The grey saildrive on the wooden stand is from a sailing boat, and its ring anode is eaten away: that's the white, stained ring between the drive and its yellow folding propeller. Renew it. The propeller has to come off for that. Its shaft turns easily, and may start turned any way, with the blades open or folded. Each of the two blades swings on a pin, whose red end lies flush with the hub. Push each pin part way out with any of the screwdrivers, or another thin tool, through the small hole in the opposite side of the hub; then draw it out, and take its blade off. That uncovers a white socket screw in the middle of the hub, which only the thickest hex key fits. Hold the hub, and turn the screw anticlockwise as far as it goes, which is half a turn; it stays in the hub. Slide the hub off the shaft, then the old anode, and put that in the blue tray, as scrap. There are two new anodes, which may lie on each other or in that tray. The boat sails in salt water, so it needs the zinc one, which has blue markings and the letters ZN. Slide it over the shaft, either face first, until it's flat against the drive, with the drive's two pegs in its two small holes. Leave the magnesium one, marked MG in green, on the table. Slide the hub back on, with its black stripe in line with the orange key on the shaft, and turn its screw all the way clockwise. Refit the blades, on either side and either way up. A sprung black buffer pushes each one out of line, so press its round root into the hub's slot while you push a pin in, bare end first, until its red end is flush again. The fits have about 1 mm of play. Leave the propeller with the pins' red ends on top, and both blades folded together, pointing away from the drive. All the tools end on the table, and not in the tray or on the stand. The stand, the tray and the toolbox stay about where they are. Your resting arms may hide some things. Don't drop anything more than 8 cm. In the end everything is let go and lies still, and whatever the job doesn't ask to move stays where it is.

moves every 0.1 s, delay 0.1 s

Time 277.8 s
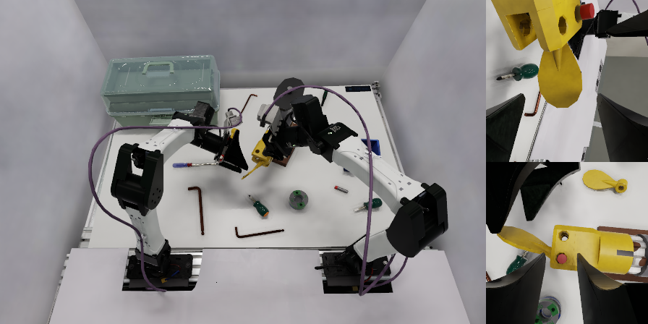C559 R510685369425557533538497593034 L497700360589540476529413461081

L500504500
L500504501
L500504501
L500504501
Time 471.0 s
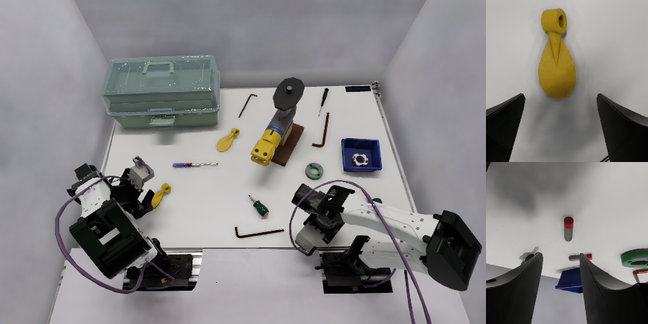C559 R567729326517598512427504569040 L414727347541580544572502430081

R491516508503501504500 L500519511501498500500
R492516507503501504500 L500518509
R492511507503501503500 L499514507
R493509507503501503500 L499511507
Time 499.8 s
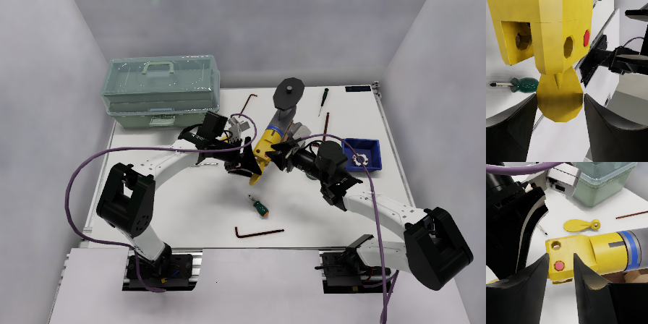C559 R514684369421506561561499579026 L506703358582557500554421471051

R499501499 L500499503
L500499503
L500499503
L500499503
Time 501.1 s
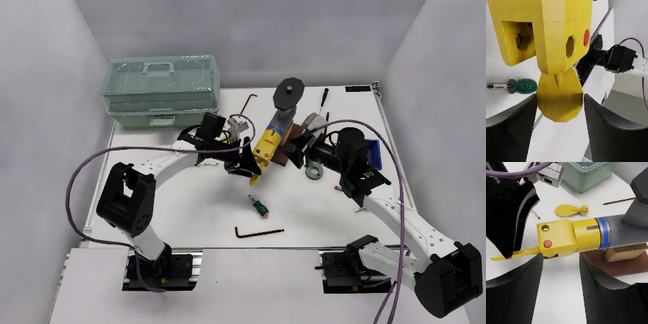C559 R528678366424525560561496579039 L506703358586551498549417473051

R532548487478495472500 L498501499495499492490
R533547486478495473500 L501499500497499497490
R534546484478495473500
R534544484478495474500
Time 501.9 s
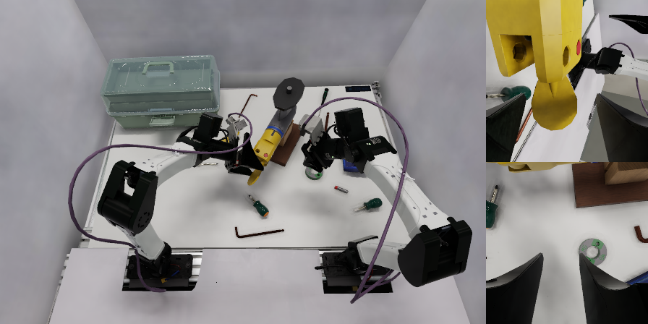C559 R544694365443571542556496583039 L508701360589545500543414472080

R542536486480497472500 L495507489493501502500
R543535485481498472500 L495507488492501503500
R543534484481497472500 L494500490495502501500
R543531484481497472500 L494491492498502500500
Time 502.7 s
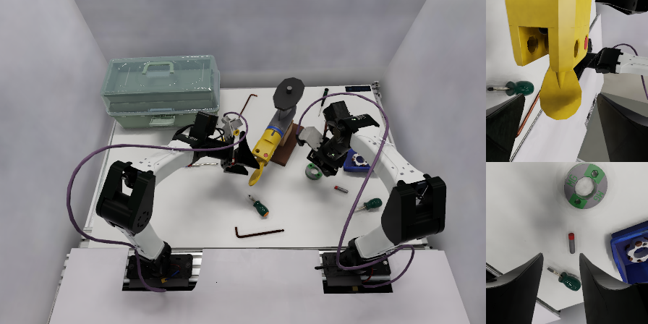C559 R563711363483597514551496586039 L503701361588547500545414476081

R534536486485498479500 L470491501505504506500
R529541487487498483500 L472496505508506509500
R521533487490498488500 L477502515514507512500
R515525486492498491500 L479512522517506516500
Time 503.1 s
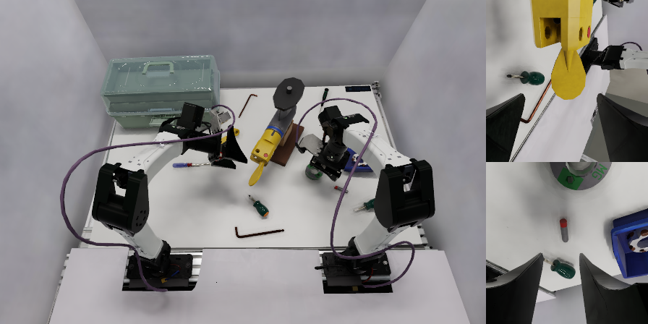C559 R571720362500600503550497587039 L493696366586551504550419469081

R511515488494498494500 L479523526517505519500
R509511488495499495500 L479526528517504521500
R508511486494499495500 L478523532519504521500
R508511485493499495500 L478521534520504521500
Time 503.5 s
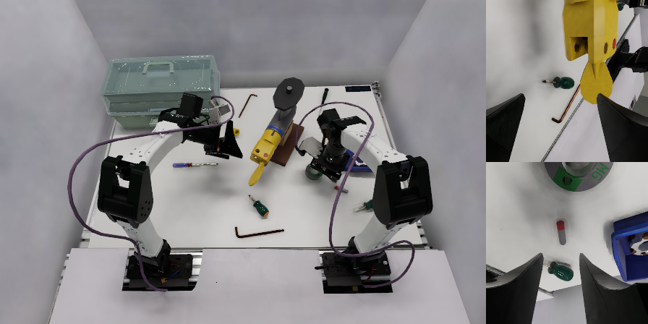C559 R571722362502600504549496587039 L488702376576564511561435454081

R507509487494499496500 L478521534520504521500
R505506491495499497500 L479521534520504521500
R503504494496499498500 L479521536520504521500
R501502496 L479519538521504521500
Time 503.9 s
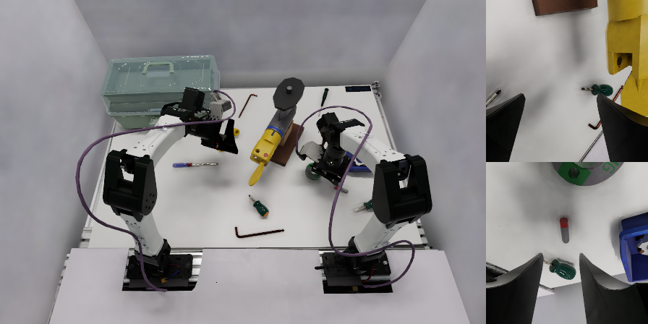C559 R573724360505600500549498587039 L483708385564574521569456443081

R500501497 L480517542523504521500
R500499497 L480515543524504520500
R499499498 L486509533519504515500
R499499498 L489510531517503513500
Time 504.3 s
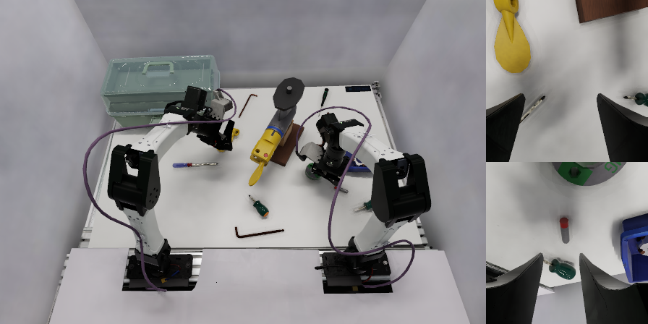C559 R573724360505600499548498588039 L477713396551579533573479435081

L492510528515503512500
L493511527514503511500
L495514521511503509500
L498513516508502507500
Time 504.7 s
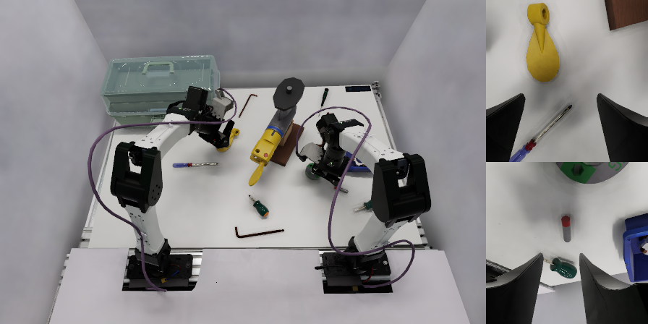C559 R574724359506600498548499588039 L474717403545580541574493433081

L500513511506502505500
L501514507504502504500
L502515504503502503500
L502516502502502503500
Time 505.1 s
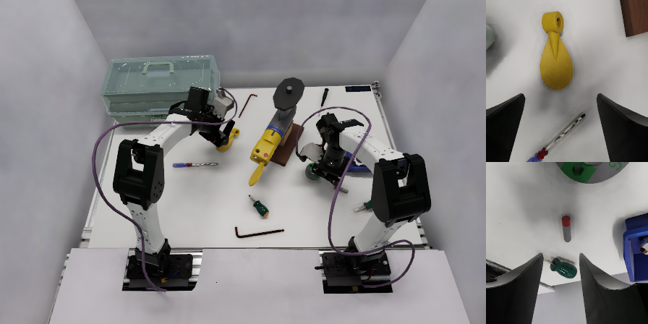C559 R574724359506600498548499588039 L474718406543578545574499432081

L502517501502502503500
L502517500501502503500
L502515498501502503500
L502512497500502503500
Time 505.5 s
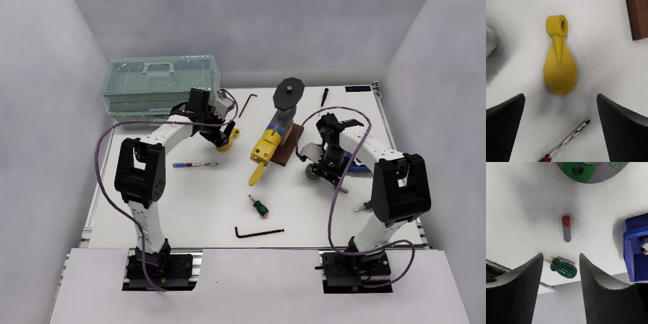C559 R574724359506600498548499588039 L474721408542578546574500432081

L502510496500502503500
L502510495500502503500
L502509495500502502500
L502509495
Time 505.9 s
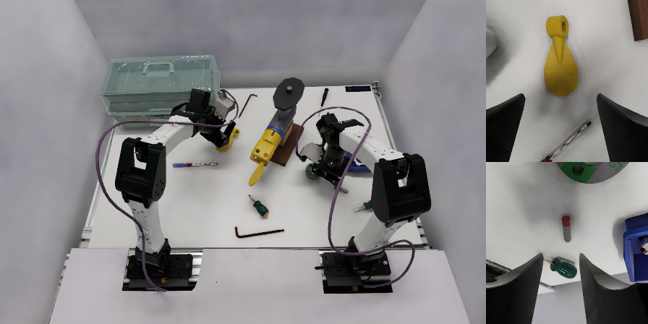C559 R574724359506600498548499588039 L474721408542578547573501432081

L501508496
L501505498
L500502500
hold
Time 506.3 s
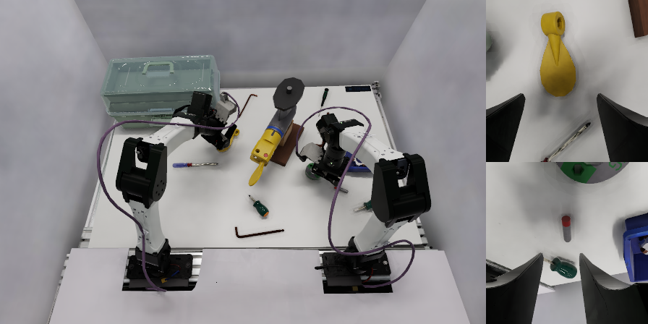C559 R574724359506600498548499588039 L474723407542579546572502431081

hold
hold
R501511502501498501500 L502511503499498500500
R502519503501497501500 L503520506499496500500
R502522502501497500500 L503521507499495500500
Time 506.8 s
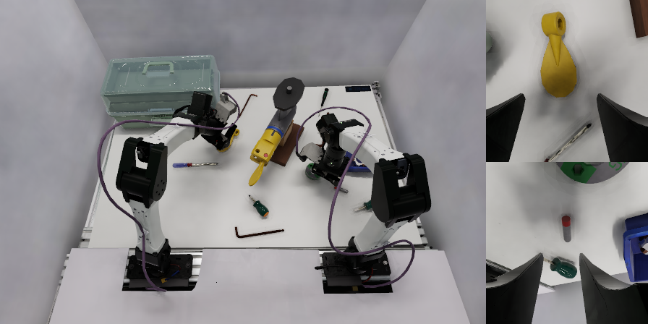C559 R574725359506600498548499588039 L474724407541579546572503431081

R503525501500496500500 L503521506499495500500
R503524502500497500500 L503514508500495499500
R502522502501497500500 L504509509501495498500
R502517502 L503506507501496498500
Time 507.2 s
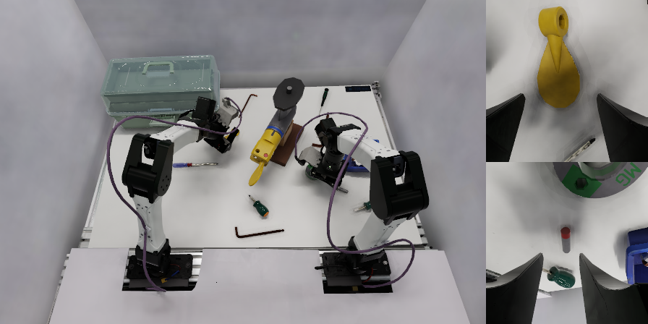C559 R574731359506600498545499589039 L475732409539580546574503433081

R502515501 L503505505500496498500
R502514501 L503505504500497499500
R502516499 L503506504500497499500
R503514498 L503505503
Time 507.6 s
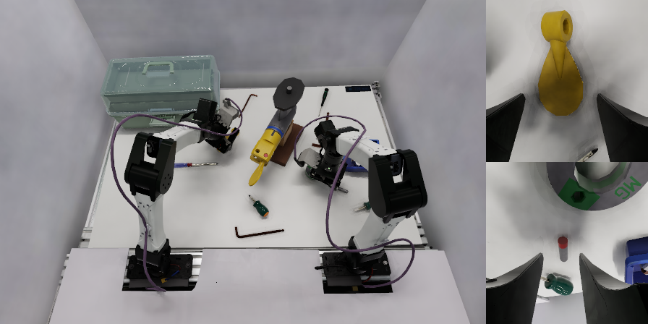C559 R574733360505600499545498589039 L476734410538580547575503434081

R502514498 L502505503
R502514499 L502505503
R503513498 L502505502
R503511498 L502504501
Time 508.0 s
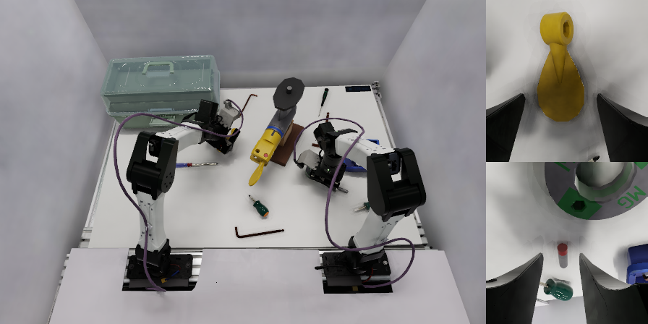C559 R574735360505600499545498589039 L476736411538580547575504434081

R503509498 L502501500
R502507498
R503507497
R503507496499499500470 L501500500499498498468
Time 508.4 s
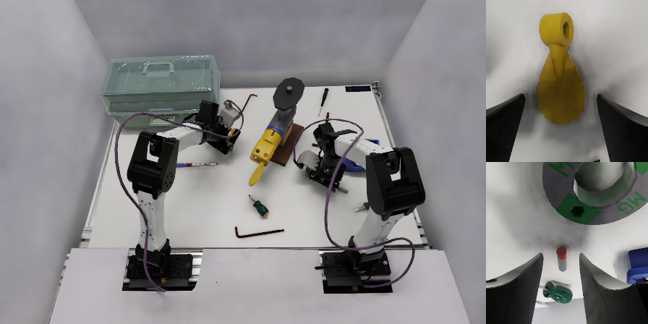C559 R574736360505600500545498590039 L476737411538579548575504434081

R503506497499499500470 L501500500499498499468
R502503499500499500479 L500500500499499499477
R501502500
hold
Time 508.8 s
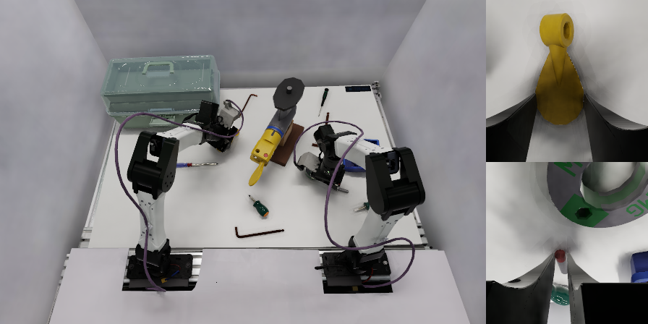C559 R574737359506600499544499590012 L476737411538579548576502435052

hold
hold
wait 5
R499487500501500501488 L499487497499500499460
R497473501501500502488 L498474495499500499460
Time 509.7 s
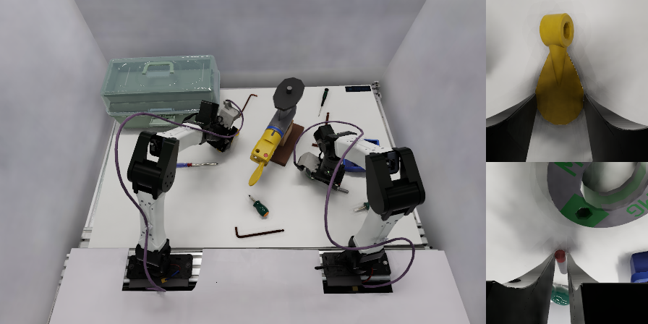C559 R574737359506600499543499590012 L476737411538579548576502436052

R489462502504500507489 L498466481496499496460
R481452505507500512489 L498458468494499493490
R473450508511500517489 L499456457493499489490
R469453507511500519490 L500457453493498487490
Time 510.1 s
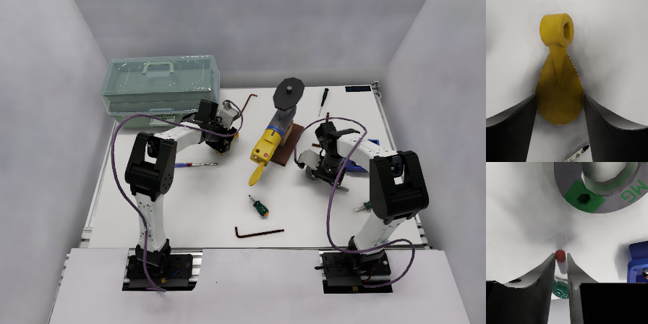C559 R572730360500600503543497590012 L476732404540582542577496436051

R469461505509500519490 L500464454493498486490
R467464504509500519490 L501470453492498486490
R466463506510500520490 L501473452491498486490
R465461507511500521490 L502472452491498485490
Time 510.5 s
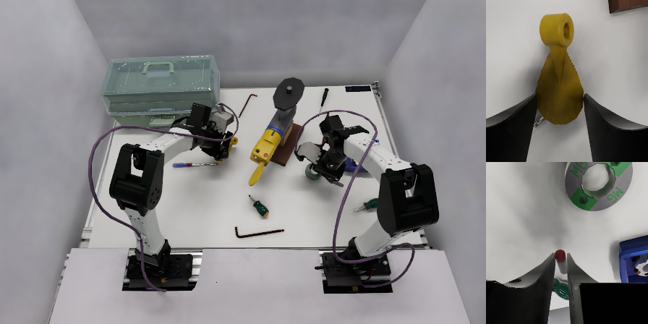C559 R566723361486598510543497590012 L476726390547581536577482439051

R464460507511500522490 L504469453491498484490
R462460508511500522490 L506469453491497484490
R462460509512500522490 L507471454491498484490
R461458511513501523490 L509471453490498483490
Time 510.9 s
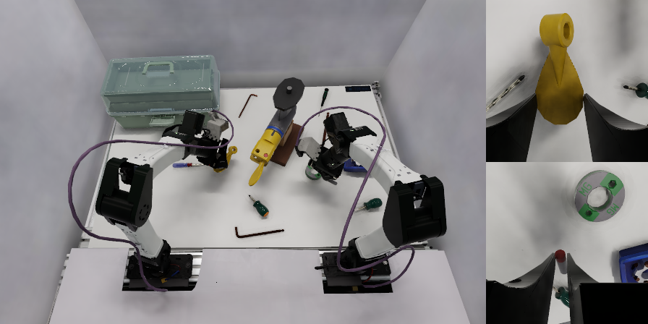C559 R560718361473595515543498590012 L476722378555578530576469443051

R460456512514501524490 L512472452489498483490
R460457511513500523490 L512473455489499483490
R458457510514500524490 L515471455488499483490
R456456509514499526490 L517471454487499482490
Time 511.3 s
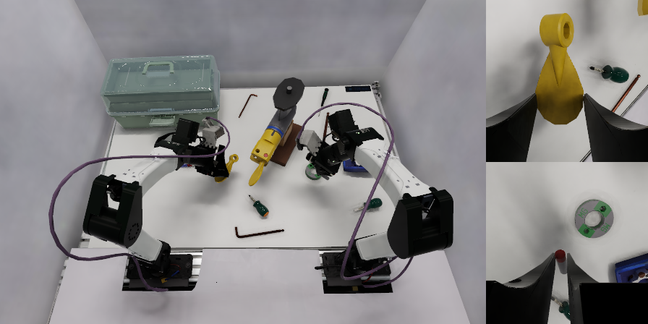C559 R552709363457586526545496589012 L479716365565572524572452450051

R461460507513499524490 L516474458488499483490
R459459506512499525490 L518473457487499482490
R457458505513498526490 L521471457486499481490
R462462504511498523490 L518475465489499484490
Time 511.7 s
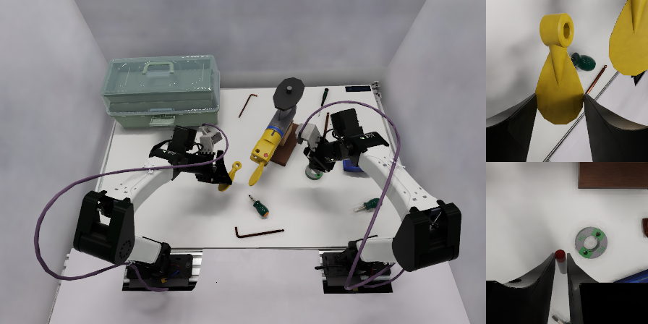C559 R545702365443575534547495588012 L483711353573566517566436460051

R460457505513498525490 L521474476491500484490
R457451506514498527490 L523474486492499485490
R452447506516497529490 L525478502495500487490
R450442506517497531490 L526482514497500490490
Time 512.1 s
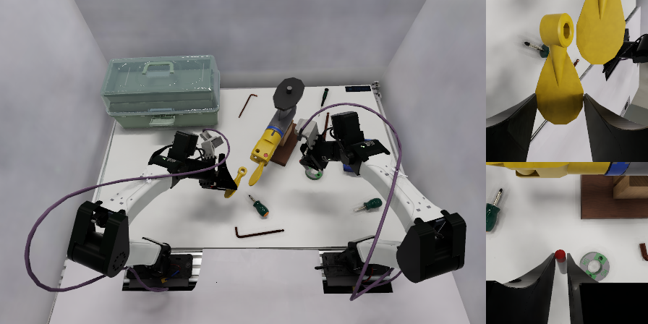C559 R536696366431560541549496587012 L489706348580559512559426469051

R450439507518497532490 L519486516499501493490
R451437507519497533490 L514485514502501494490
R452434507520497533490 L509480508505501494490
R453431506520497533490 L507480504506502494490
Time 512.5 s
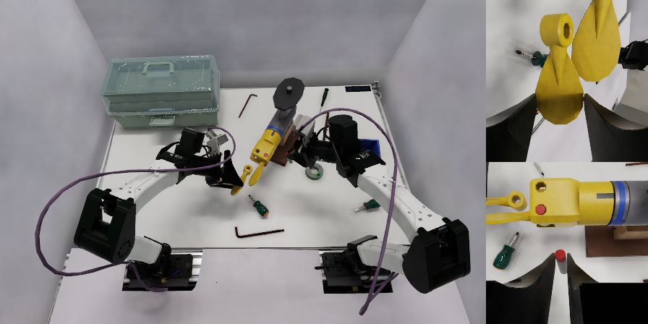C559 R525688368420538547550497587012 L492707351581558510559423474052

R455429505521497533490 L507481503506502494490
R460431505520498531490 L506481503506503495490
R470441504517499526490 L505482503505502495490
R475455506514500522490 L504485502505502496490
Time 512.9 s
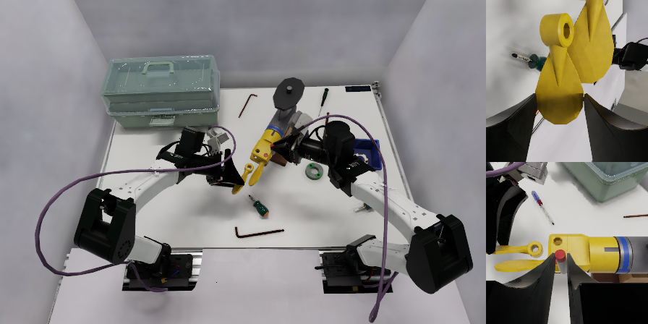C559 R515678369414514548548497587012 L493706351582556510557422473052

R478466505513500520490 L502491500503501498490
R483472503510500515490 L500496499
R488478501508500512490
R493477500508500510490
